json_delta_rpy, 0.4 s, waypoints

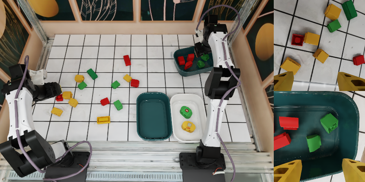R 534 -366 127, 31 -18 -93, 23 -94 26, 49. L 265 374 170, 46 -13 -88, 21 -94 25, 53. Camera -163 -23 964, 48 2 -88, 1 -100 -1

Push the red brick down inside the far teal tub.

{"done": true}
